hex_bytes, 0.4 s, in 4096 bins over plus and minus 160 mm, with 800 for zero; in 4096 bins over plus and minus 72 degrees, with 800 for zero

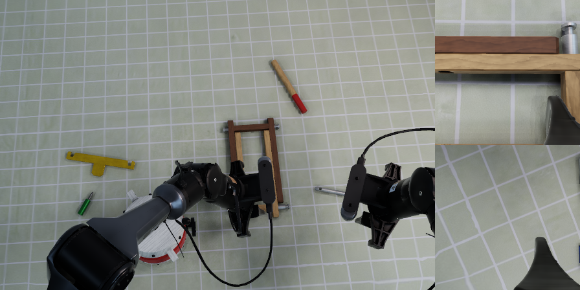R 261 946 252, -21 97 10, 30 -3 95, 31. L 80 1050 291, 50 87 4, 7 0 -100, 22. Camera 1074, 0 93 37, 100 0 0

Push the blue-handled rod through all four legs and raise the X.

63799590D83F81F7B8A3D83C807701800800800C67
